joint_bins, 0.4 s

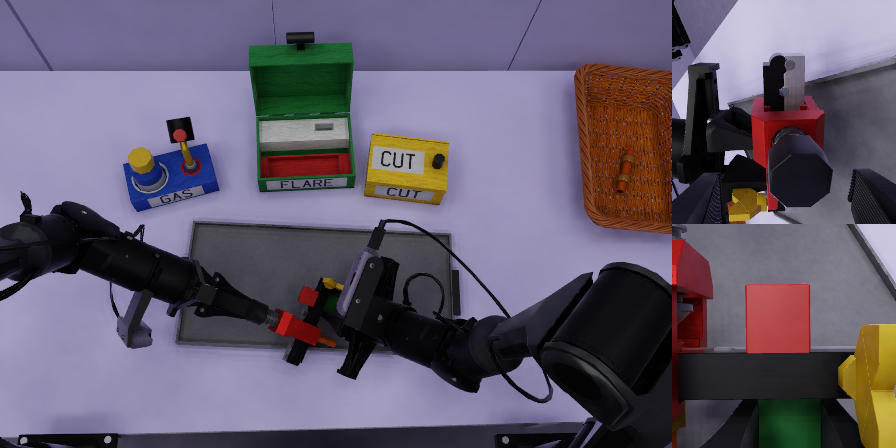R joints 47 106 -20 -9 -44 -19, 219 -31 47, 41 67 -62, 91 -38 20, 26. L joints -10 101 -39 -64 63 -115, 199 91 112, -20 -82 -53, 38 43 -82, 56. Camera -4 -6 855, 39 -4 -92, -1 -100 4

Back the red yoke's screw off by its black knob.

136 135 128 145 111 144 2 132 126 129 130 129 128 146
